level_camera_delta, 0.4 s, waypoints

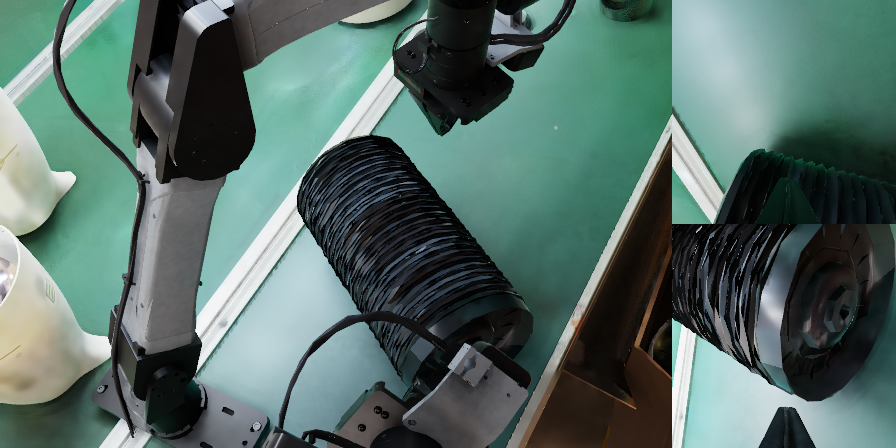R -64 575 255, 3 57 82, 69 58 -43, 0. L -15 583 554, -18 97 14, 60 22 -77, 0. Camera 706, -18 78 59, 98 22 0

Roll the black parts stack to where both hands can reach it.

R471510521509504506500 L500500500500500500500
